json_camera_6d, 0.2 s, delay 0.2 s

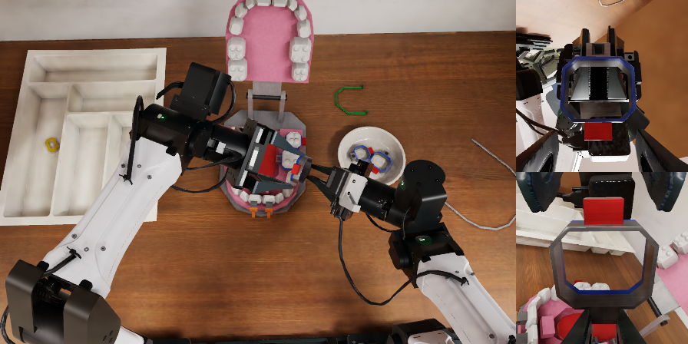R 93 -1 736, -86 -39 34, 36 -92 -14, 15. L 54 -5 670, 90 29 32, 35 -92 -15, 51. Camera 906, 1 -36 -93
{"right": {"position": [0.093, -0.001, 0.736], "rotation": [-0.372, -0.003, -0.928, 0.360, -0.922, -0.141], "gripper": 0.015}, "left": {"position": [0.054, -0.005, 0.670], "rotation": [-0.252, -0.244, 0.936, 0.352, -0.925, -0.146], "gripper": 0.051}}

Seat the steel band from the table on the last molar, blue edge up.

{"right": {"position": [0.093, -0.001, 0.735], "rotation": [-0.371, -0.002, -0.929, 0.359, -0.923, -0.141], "gripper": 0.000}, "left": {"position": [0.052, -0.006, 0.673], "rotation": [-0.283, -0.242, 0.928, 0.350, -0.927, -0.135], "gripper": 0.052}}
